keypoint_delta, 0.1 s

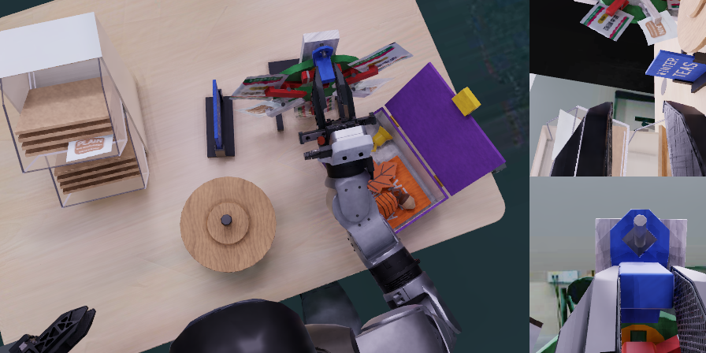R 78 744 282, -20 -39 90, 98 -1 22, 18. L -225 801 -19, 70 1 71, 12 98 -13, 19. Camera 968, 0 98 20, 100 0 0

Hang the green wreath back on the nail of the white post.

R500500500513500504486500498 L500500500501504500499495501
